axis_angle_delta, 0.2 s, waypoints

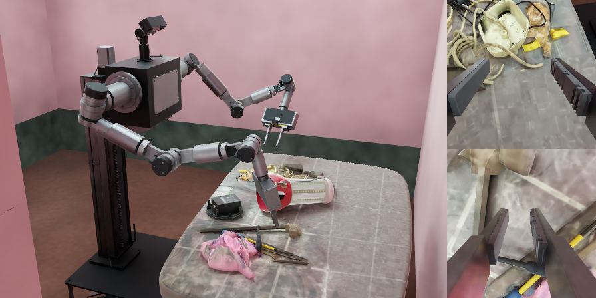R 616 -258 66, 24 14 -96, 52 -86 0, 20. L 433 387 118, -12 -67 -74, -99 17 0, 54. Camera 940 -1679 862, -32 88 -34, 94 34 0

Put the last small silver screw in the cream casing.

right position: 0.3 0.1 -1.0; rotation: -0.31 -0.92 -0.24 0.5; gripper: 2.0
left position: -0.1 -0.3 -0.1; rotation: 0.08 0.90 0.43 0.3; gripper: 5.5
